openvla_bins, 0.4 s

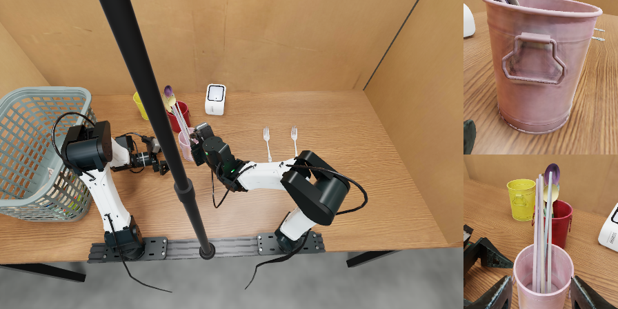R -120 -53 823, -53 -53 66, 84 -46 29, 40. L -235 -2 962, 92 -19 35, 38 70 -61, 94. Camera 852, 1 -55 -84

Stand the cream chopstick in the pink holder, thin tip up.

128 128 127 129 127 128 108 120 128 124 129 128 128 255
